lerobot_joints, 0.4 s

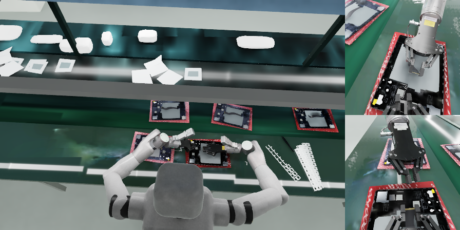R joints 33 52 -56 -70 45 -19 67, 392 -171 60, 5 94 -34, 100 -5 0, 17. L joints -35 25 53 -95 -28 44 -32, 406 -93 71, 17 -78 -60, -96 -28 9, 12. Camera -88 35 1317, 50 1 -87, 5 -100 2
{"right_j1.pos": 32.7, "right_j2.pos": 52.3, "right_j3.pos": -56.2, "right_j4.pos": -69.6, "right_j5.pos": 44.7, "right_j6.pos": -19.0, "right_j7.pos": 67.2, "right_grip.pos": 24, "left_j1.pos": -35.2, "left_j2.pos": 25.2, "left_j3.pos": 52.6, "left_j4.pos": -94.7, "left_j5.pos": -28.3, "left_j6.pos": 43.5, "left_j7.pos": -32.3, "left_grip.pos": 17}

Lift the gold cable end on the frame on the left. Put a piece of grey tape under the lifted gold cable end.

{"right_j1.pos": 32.7, "right_j2.pos": 52.3, "right_j3.pos": -56.2, "right_j4.pos": -69.6, "right_j5.pos": 44.7, "right_j6.pos": -19.0, "right_j7.pos": 67.2, "right_grip.pos": 20, "left_j1.pos": -44.5, "left_j2.pos": 23.6, "left_j3.pos": 64.9, "left_j4.pos": -91.4, "left_j5.pos": -27.8, "left_j6.pos": 41.9, "left_j7.pos": -33.3, "left_grip.pos": 16}
